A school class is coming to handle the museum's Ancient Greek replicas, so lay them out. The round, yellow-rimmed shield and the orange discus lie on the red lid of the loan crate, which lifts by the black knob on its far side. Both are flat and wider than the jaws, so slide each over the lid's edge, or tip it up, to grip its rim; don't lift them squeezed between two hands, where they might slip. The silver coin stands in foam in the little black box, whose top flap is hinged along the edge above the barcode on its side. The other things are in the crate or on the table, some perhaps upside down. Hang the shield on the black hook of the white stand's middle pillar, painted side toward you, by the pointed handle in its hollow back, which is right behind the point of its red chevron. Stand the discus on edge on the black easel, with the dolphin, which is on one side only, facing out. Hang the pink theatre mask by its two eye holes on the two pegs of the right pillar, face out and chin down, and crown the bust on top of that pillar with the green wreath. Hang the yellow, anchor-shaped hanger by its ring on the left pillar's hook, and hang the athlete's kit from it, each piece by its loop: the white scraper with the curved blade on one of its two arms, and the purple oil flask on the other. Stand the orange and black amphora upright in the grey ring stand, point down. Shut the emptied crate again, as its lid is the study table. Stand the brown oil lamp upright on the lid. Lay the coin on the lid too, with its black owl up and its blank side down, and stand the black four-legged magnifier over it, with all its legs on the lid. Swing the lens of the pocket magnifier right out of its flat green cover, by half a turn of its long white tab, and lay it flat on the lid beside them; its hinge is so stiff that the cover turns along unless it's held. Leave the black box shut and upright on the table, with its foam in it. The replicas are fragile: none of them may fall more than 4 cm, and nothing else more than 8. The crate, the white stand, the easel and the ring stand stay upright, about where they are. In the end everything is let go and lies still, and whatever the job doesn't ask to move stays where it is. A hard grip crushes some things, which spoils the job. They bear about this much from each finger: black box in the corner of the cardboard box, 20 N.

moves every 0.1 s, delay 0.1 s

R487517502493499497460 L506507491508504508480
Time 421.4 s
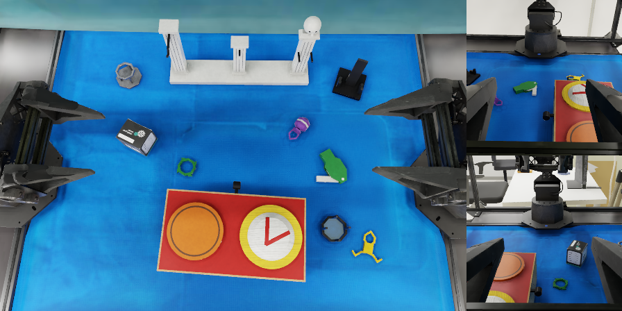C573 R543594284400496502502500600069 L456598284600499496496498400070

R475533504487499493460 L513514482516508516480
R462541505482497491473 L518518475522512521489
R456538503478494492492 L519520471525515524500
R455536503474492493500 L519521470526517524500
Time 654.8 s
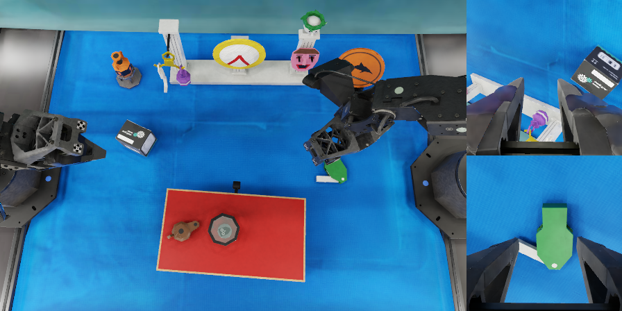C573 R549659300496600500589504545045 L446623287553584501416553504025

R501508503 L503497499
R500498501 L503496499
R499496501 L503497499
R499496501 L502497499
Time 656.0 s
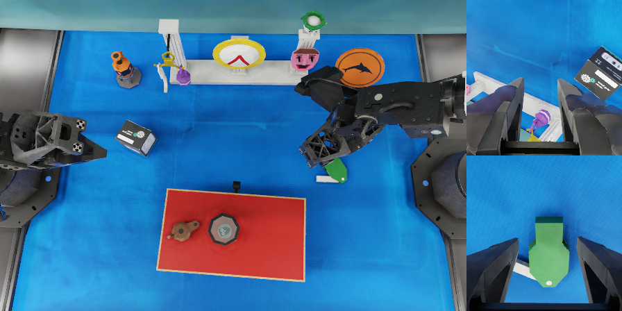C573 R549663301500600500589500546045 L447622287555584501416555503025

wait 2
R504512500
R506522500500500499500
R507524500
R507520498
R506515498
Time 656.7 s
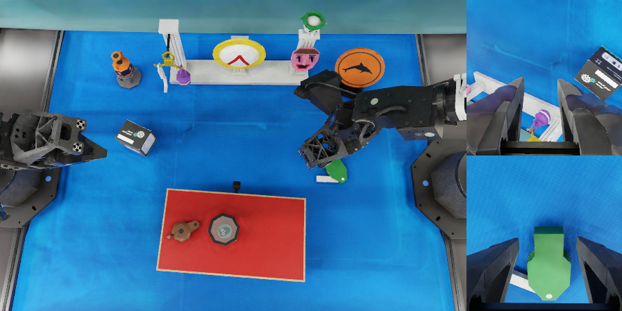C573 R549668301499600500589501545045 L447622287555584501416555503025

R506514498
R502508499
R499503499500500500500
R500502499
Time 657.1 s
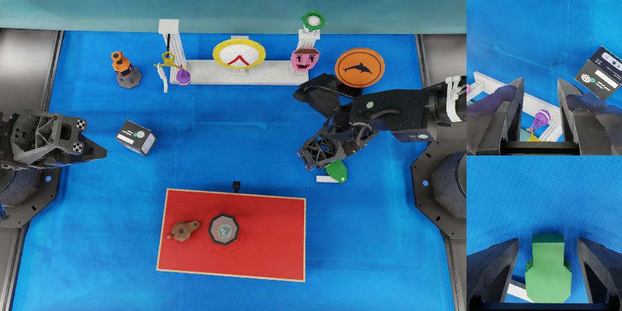C573 R549670301499600500589501545045 L447622287555584501416555503025

R500502500
R501502499
R501502499
R501502499
R501502499
R502502499
hold
R501502499
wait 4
R501500500500500499460
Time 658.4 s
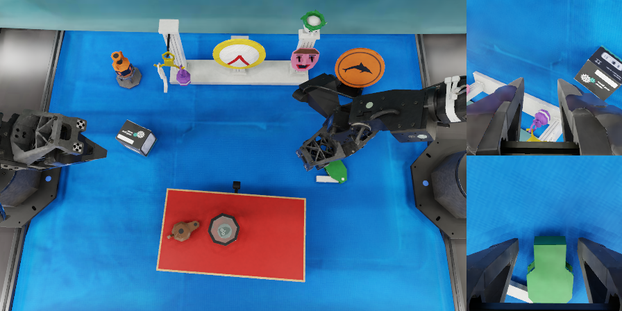C573 R549671301498600500589501545045 L447622287555584501416555503025

R501500500500500499460
R500500500500500500470
R499500500500500500478
R500500500500500500478
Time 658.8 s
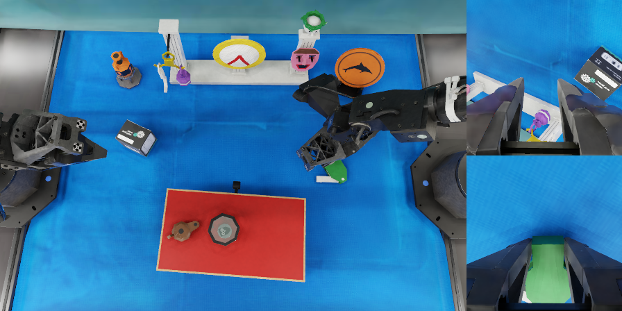C573 R549671301499600500589501545023 L447622287555584501416555503025

R500501500500500500478
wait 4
R496482500501499502490 L510495499497497491475
R491463500501498505490 L519490498495494481475
R486455499505492514490 L530486499492492474488
R484456496509487521490 L536485499490491471500
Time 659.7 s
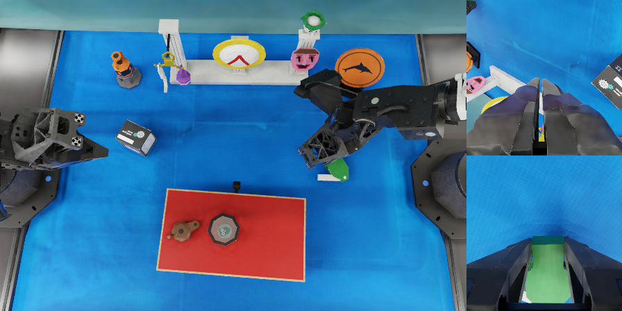C573 R548665302496600501589503546023 L452619287566575501425566496000

R479458495513483527490 L541482501487491470500
R473457495514481530490 L543479501486491470500
R468454496515480532490 L544477503483492470500
R466452497516481532490 L545475503483494470500
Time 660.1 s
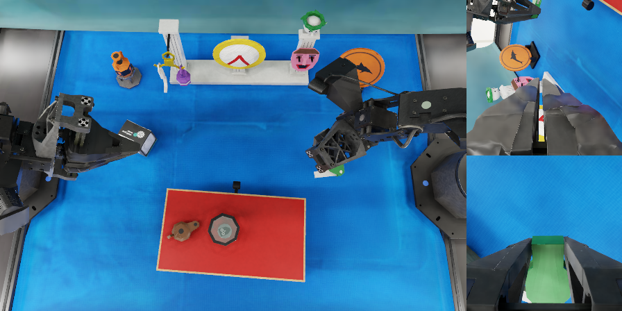C573 R540650300464592512574521564023 L468611286589545500456587476000

R464449496517482532490 L548468504482496469500
R463447495517482532490 L551463505480496469500
R459439495519481533490 L551469504485498476500
R456432495519482533490 L550476503490499483500
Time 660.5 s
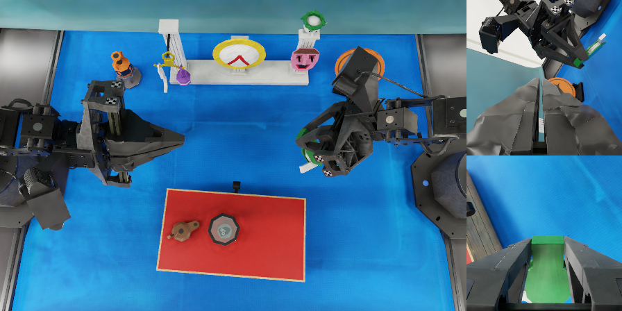C573 R527632300429568517548529583023 L486601286599512498489589455000

R457434497519484531490 L529487503495499491500
R457435499519486531490 L510493503498499496500
R458438498519487529490 L500494503
R459438498520487529490 L498494503
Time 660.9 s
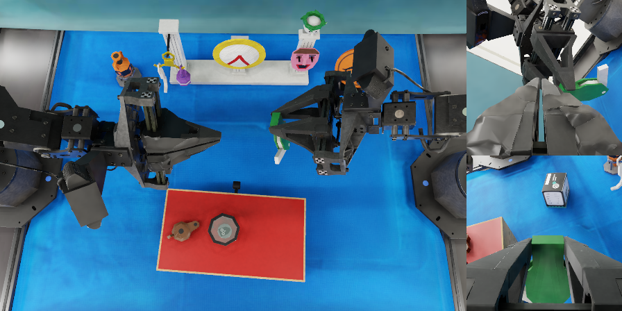C573 R513612298407534513521521596023 L495599286600503497496587450000

R463441499518489527490 L498494503
R467444500516491525490 L498494503
R480464499510494516490 L498494504
R493481499505497508490 L498494504
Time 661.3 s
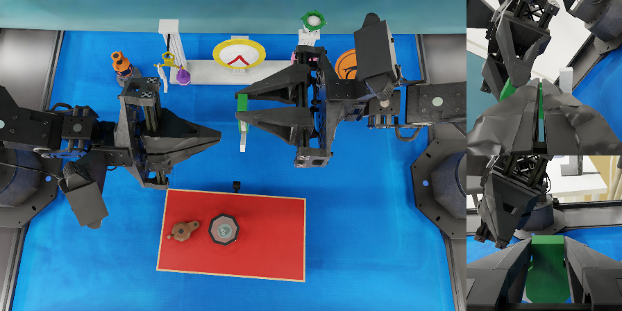C573 R501595296400504503503504600023 L495599286600503497496587450000

R499492501502500503490 L498494503
R500493503 L499495503
R500493503 L499497502
R500493502 L499498501
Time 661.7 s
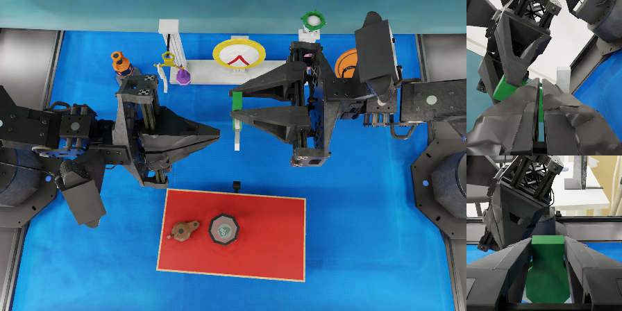C573 R500593296400501502502502600023 L495597286600501498498586450000

R500493502
R500493502
R500494502
R500494502
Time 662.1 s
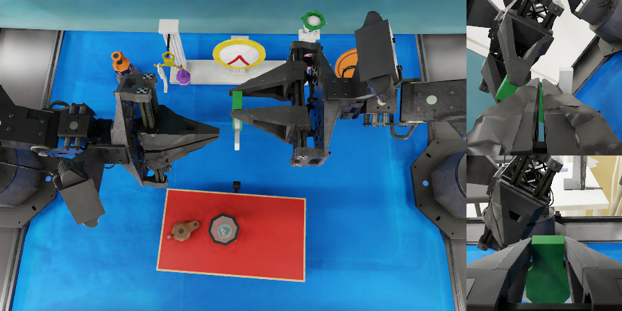C573 R500593296400501502502502600023 L495597286600501498498586450000

R499495501
R500497501
hold
hold
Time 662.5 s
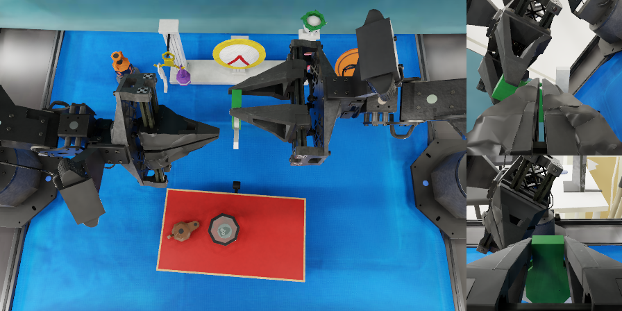C573 R499592296400500502502501600023 L495597286600501498498586450000

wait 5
L511500498500500499500
L521498497
L523500495500501499500
L520502495
L510512492500502501500
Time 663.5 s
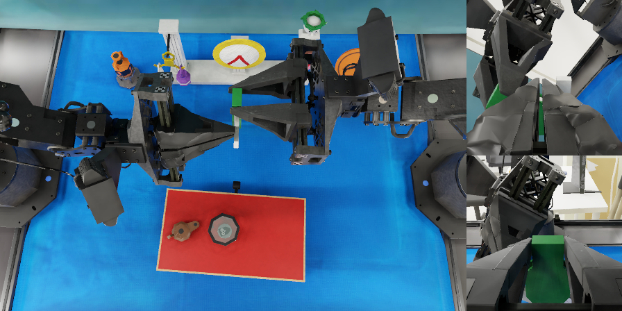C573 R500591296400500502502501600023 L501597287600500499499586450000

L502521492500502502500
L499522490
L498525488500502503500
L497533489500501503500
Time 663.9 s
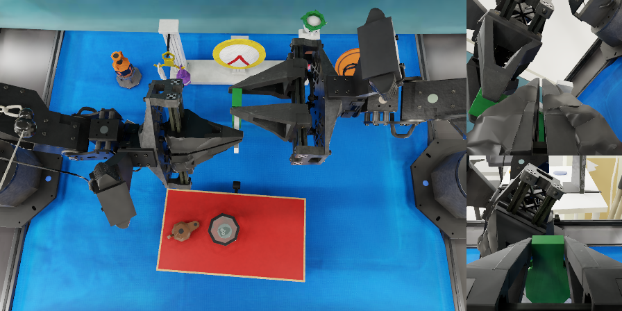C573 R500591296400500502502501600023 L503600286600499498500586450000

L497541491500501503500
L497545502
L498544514500500503500
L498536526
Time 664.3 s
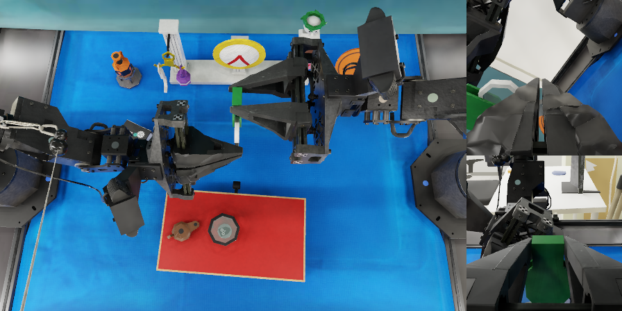C573 R500591297400500502502501600023 L503611285600500497499587450000

L498530533
L500514538500499500500
L502500540
R499500498 L501490532500499499500
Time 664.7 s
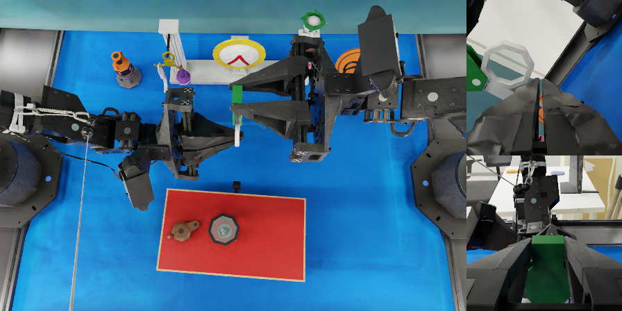C573 R500591297400500503503501600023 L503619295600500497498587450000

R500501498 L501484524500499498500
R500500498 L500483515
R500501498 L500483513
R500501498 L499490508
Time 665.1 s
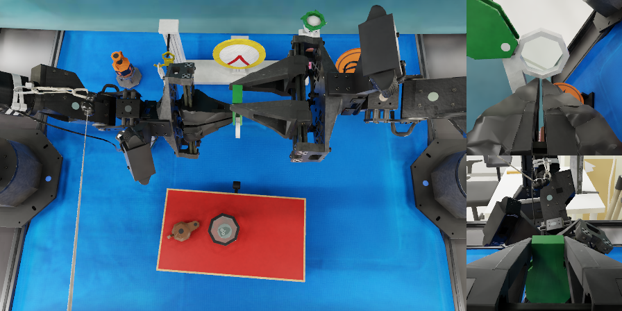C573 R500591297400500503503501600023 L503616303600501497498587450000

R500501498 L498498503500499500500
hold
L499498500
L499498500
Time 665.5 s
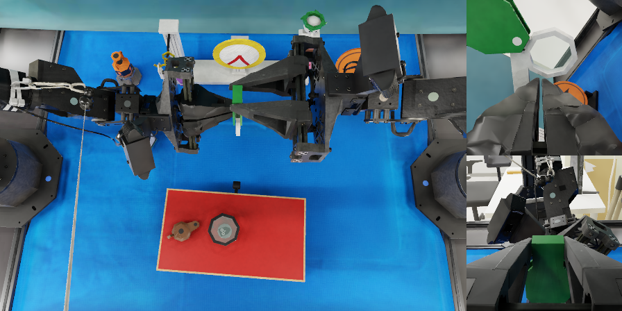C573 R500591297400499503503501600023 L503615304600501498498587450000

L498499499
L498499499
L499498499
L498498500
L498498499
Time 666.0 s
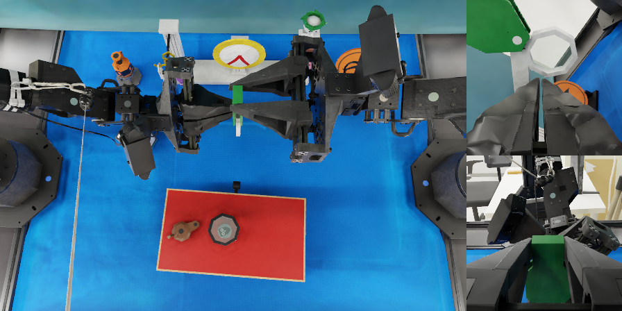C573 R500591297400499503503501600023 L503615304600501498499587450000

L498499500
hold
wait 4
R503508495490501494490 L489503499
R507516489480503488490 L477506497
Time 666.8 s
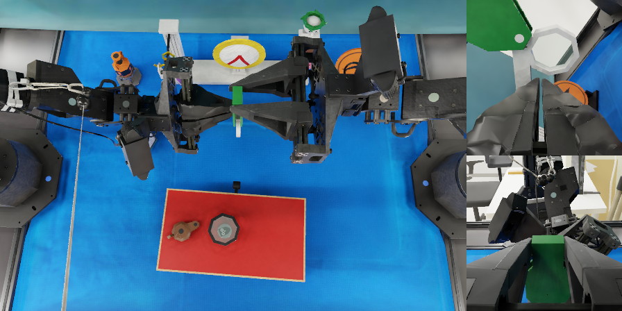C573 R500591297400500503503503600023 L502615304600500498499587450000

R509517484473505484490 L460506496500499504540
R510515484470507483490 L448508496501498508540
R511516488470509481490 L443511488503496517540
R511517489471511481490 L444515480505496523540
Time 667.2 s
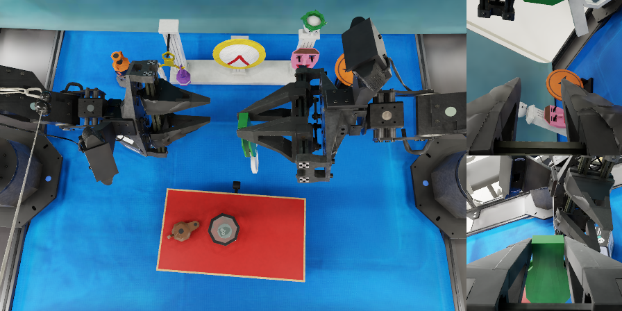C573 R502600290403522505513536592023 L488615302600504500496587451037

R511521488472512479490 L445518476505497526526
R510524487472514478490 L445519475504498526511
R510523487474516478490 L444519478503498525500
R510524488476517478490 L444520478503499525500
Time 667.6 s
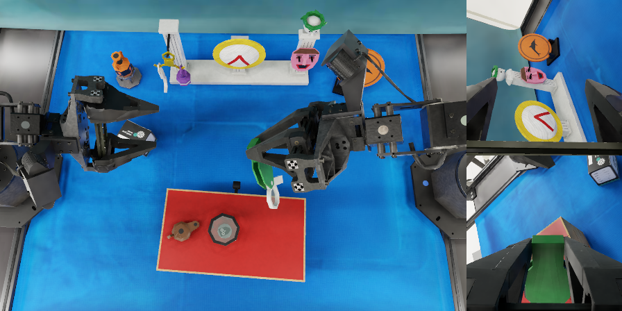C573 R506609285413549505539561569023 L468616295595530506476586456069

R510523488478518477490 L449513480502502523500
R511523489479519477490 L453506481503503521500
R511522489481520476490 L471506489501502515500
R511521488483521475490 L489507494501501509500
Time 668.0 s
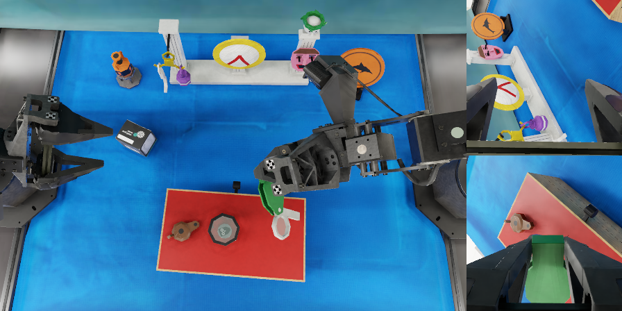C573 R511618279433574505570562536023 L450620288586551505455579458069

R511521487485522474490 L499506501501499505500
R511521488487523474490 L502504501501500504500
R512521488490524473490 L503502500501500503500
R512521489492524473490 L503502500
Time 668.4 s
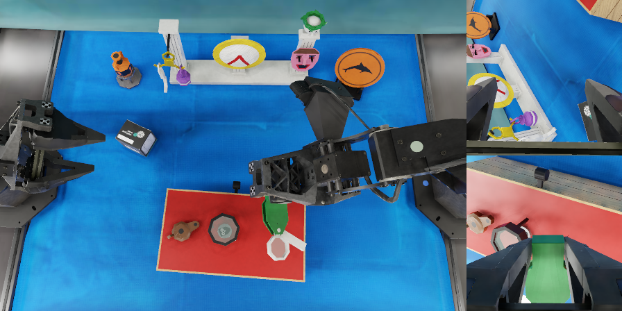C573 R515627273461592503592539501023 L447621287584555504452577458069

R511522489494523473490 L503502500
R511523490496522474490 L503502500
R511529495498515481490 L503501499
R512534499500509487490 L502500499
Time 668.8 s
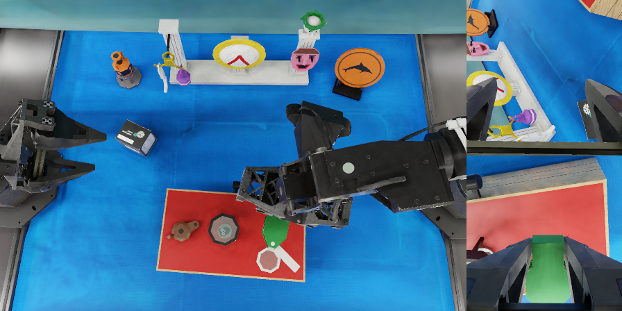C573 R519636268493600501596507471023 L448621287583556505451576458069

R506519503500504494490
R501504505500502499490
R499498506
R500498506
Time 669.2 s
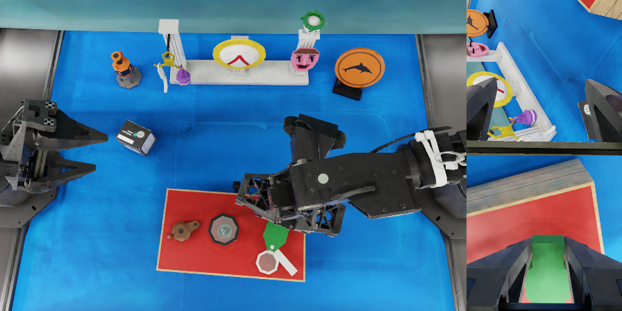C573 R520642267501600501594500467023 L448621287582557505450576458069

R501498506
R501498506
R501498506
R501498506
R501498505
R500498504
R500498504
R500498503
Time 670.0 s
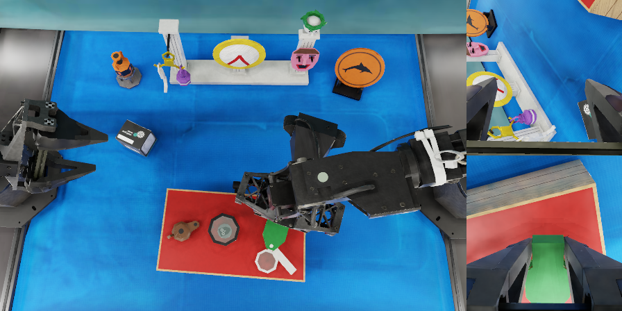C573 R520642268500600501594500466023 L448621287582557505450576458069

R501498502
hold
hold
hold
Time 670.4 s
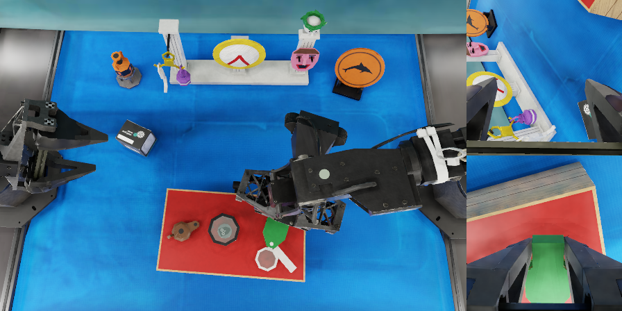C573 R520641269500600501594500466023 L448621287582557505450576458069

hold
R502508500501500499490
R504517500
R503519499
R501518498
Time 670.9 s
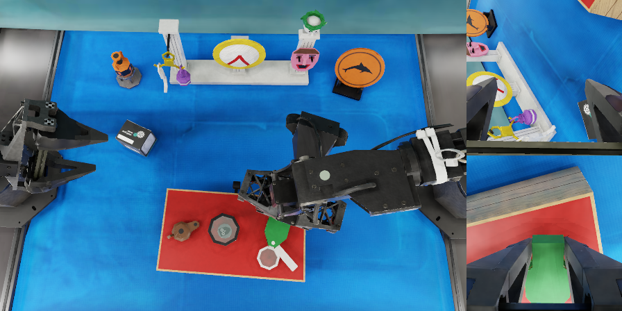C573 R521644269500600502594500466023 L448621287582557505450576458069

R500516498
R501515498
R499509499
R496503499500501500490
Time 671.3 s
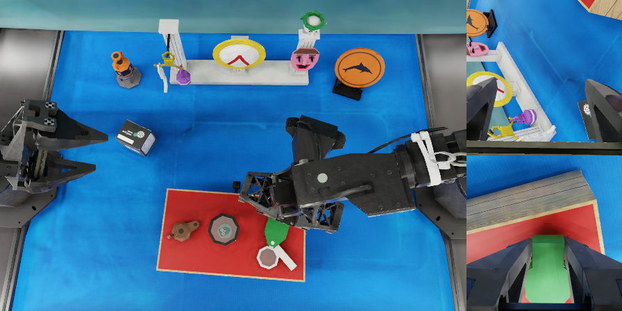C573 R521647269500600502594501466023 L448621287582557505450576458069

R496502499
R496502499
R496502499
R496502499
R496502499
R496502499
R498502499
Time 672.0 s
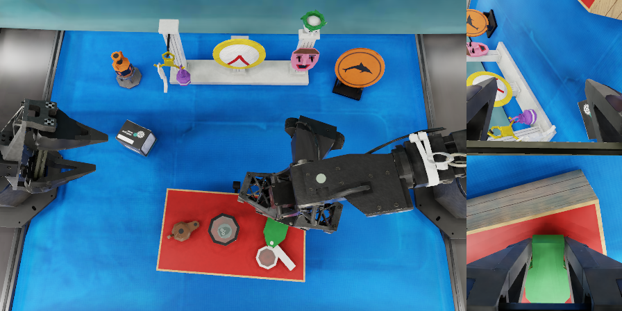C573 R521647269500600502594501466023 L448621287582557505450576458069

hold
hold
hold
R500500499500500500521
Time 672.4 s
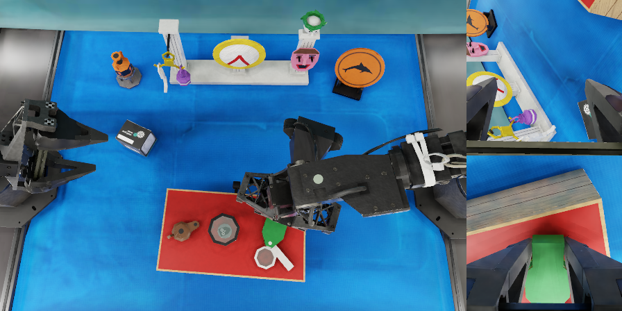C573 R520647269500600502594501465023 L448621287582557505450576458069

R500500499500500500521
R501501500500500500517
hold
hold
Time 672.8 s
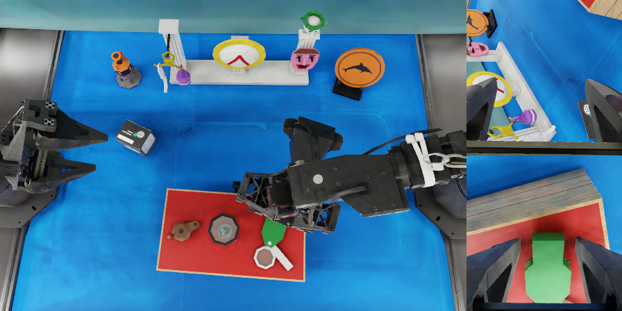C573 R520647269500600502594501465043 L448621287582557505450576458069

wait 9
R498485499500499501500
R496470498
R497461500500499503500
R500459503500499505500
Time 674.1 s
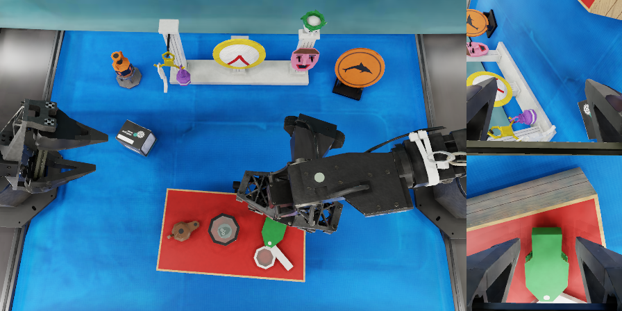C573 R521643269501600502594500465043 L448621287582557505450576458069

R520469511499495508527
R537478518499491511527
R547480524500490516515
R549481526500489520500
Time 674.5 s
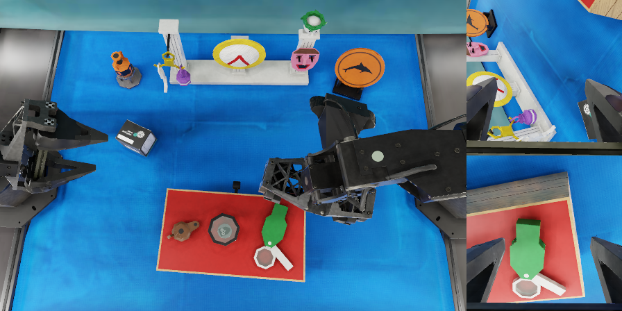C573 R529633272491600501596509473069 L448621287582557505450576458069

R549480527502490525500
R549481527504491528500
R543484524506493529500
R538486522507495528500
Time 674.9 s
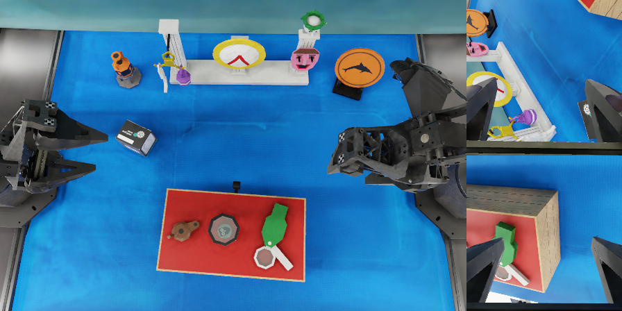C573 R548625281460592501591540487069 L448621287582557505450576458069

R520492513504498517500
R505496506502499507500
R498500501
R497502500
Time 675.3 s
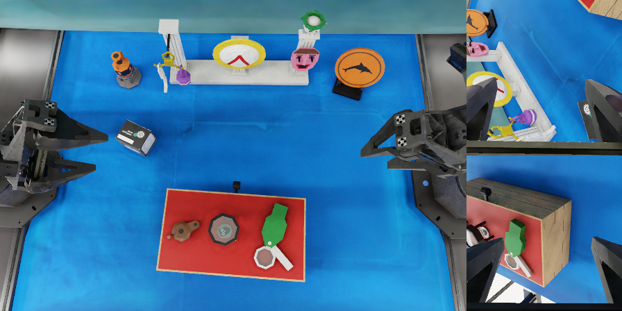C573 R555621286441581504581559492069 L448621287582557505450576458069

R497503500
R497504500
R497504500
R497503500
R497503500
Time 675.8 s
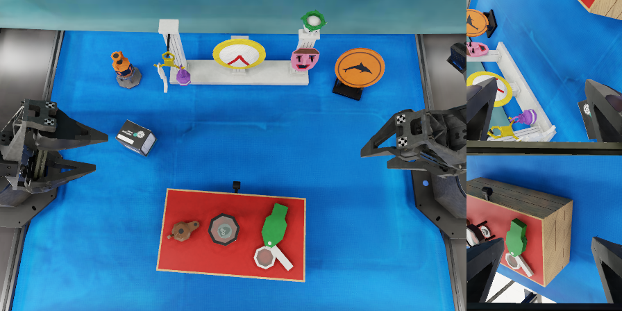C573 R555621286441581504580559492069 L448621287582557505450576458069

R498502500
hold
hold
hold
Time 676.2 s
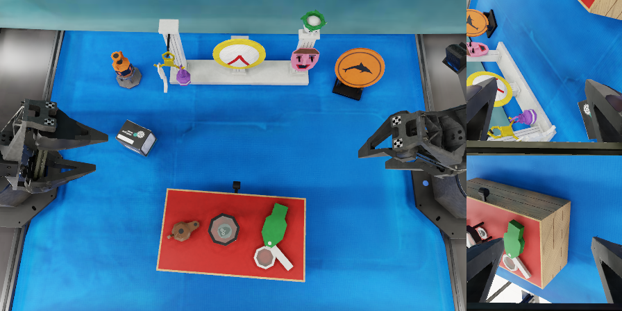C573 R555622286442582504581558492069 L448621287582557505450576458069

hold
hold
hold
hold
